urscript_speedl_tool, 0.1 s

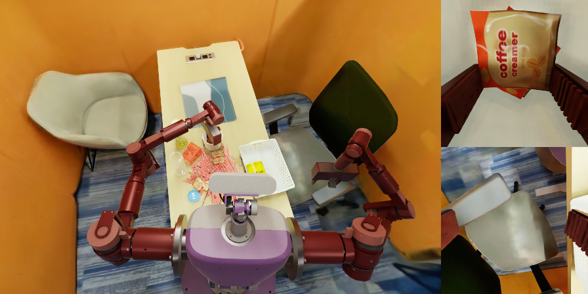R 470 1059 389, 2 100 -2, -100 3 5, 92. L -53 1164 673, 0 100 0, 47 0 -88, 55. Camera 1225, 0 88 47, 100 0 0

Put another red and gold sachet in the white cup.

speedl(in_tool([0.000, 0.000, 0.000, 0.00, 0.00, 0.00]), a=5) # right
rq_move(0) # right
speedl(in_tool([0.009, -0.008, -0.034, 0.04, 0.05, 0.00]), a=5) # left
rq_move(61) # left
